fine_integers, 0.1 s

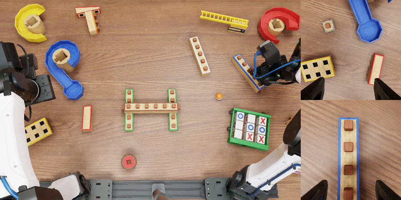R 408 -366 78, 43 24 -87, 51 -86 2, 51. L 274 342 215, 28 7 -96, 28 -96 1, 53. Camera 26 42 910, 31 -2 -95, -1 -100 2
40794,-36598,7802,-28238,-7913,-7459,5125,27417,34211,21486,-30506,-4405,-4508,5265

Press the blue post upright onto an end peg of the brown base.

40870,-36264,7239,-27988,-7855,-7341,5104,27278,34504,22058,-30343,-4630,-4874,5360
